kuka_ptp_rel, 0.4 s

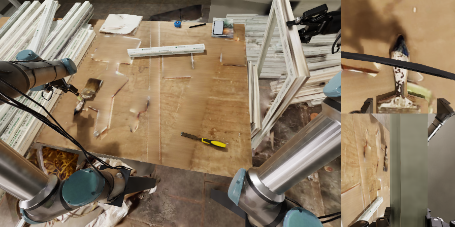R joints 60 -50 50 -27 -32 -66, 683 -333 448, 2 97 -25, 1 25 97, 44. L joints 120 -58 98 -130 -90 39, 470 780 114, 0 0 -100, 14 99 0, 87. Camera 73 8 859, 41 14 -90, 16 -98 -8

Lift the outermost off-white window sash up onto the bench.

R: PTP_REL {A1 1.99, A2 -2.85, A3 4.12, A4 -7.43, A5 0.26, A6 5.51}
R: GRIP(4.4)
L: GRIP(87.2)
